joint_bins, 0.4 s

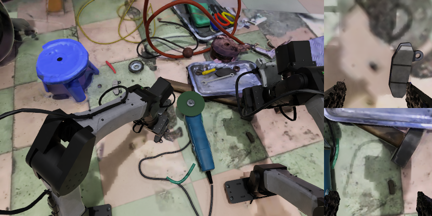R joints -6 62 65 -71 -2 -6, 228 -304 208, 36 1 -93, 0 -100 -1, 79. L joints -47 111 77 -48 -2 -7, 269 15 47, 11 -7 -99, -63 -77 -1, 64. Camera -39 31 772, 46 -8 -88, -17 -98 -1

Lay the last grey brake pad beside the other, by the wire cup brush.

128 128 128 128 128 128 216 121 129 122 133 127 124 175
